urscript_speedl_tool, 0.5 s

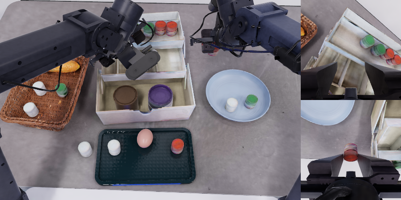R 178 544 547, -7 82 57, -100 -2 -9, 33. L -80 526 535, 2 74 67, 82 -40 41, 53. Camera 715, 0 83 56, 100 0 0

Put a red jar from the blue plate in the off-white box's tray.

speedl(in_tool([-0.117, 0.181, -0.002, 0.00, -0.03, -0.01]), a=5) # right
rq_move(198) # right
speedl(in_tool([-0.053, -0.113, -0.045, 0.10, -0.30, -1.39]), a=5) # left
rq_move(95) # left
